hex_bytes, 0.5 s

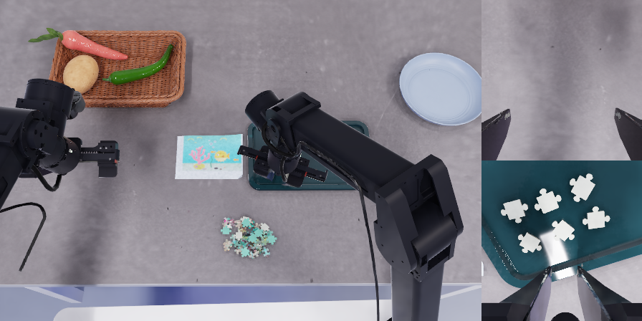R 88 818 330, -1 100 -2, 94 0 -34, 22. L -275 709 308, 0 97 24, 100 0 2, 87. Camera 848, 1 91 41, 100 -1 0

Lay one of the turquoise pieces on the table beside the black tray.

4FE7577EC83C7E4987C1F800800800800800800000
